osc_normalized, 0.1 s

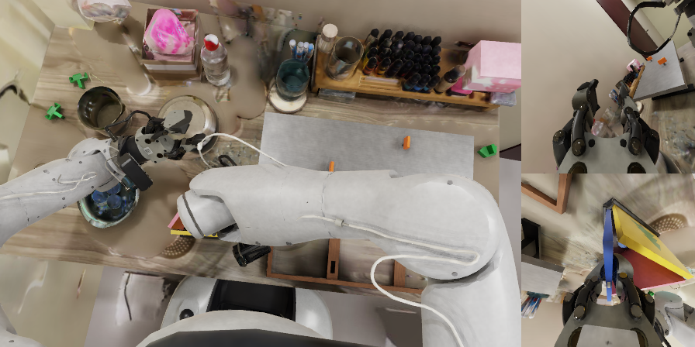R 272 114 109, 5 5 -100, -62 79 1, 9. L 401 187 231, 36 -85 37, -49 -52 -70, 34. Camera 223 24 913, 17 3 -99, 18 -98 0

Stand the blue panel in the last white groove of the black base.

[0.004, 0.003, -0.003, -0.002, 0.005, -0.001, 1.00, 0.000, 0.000, 0.000, 0.000, 0.000, 0.000, 0.42]
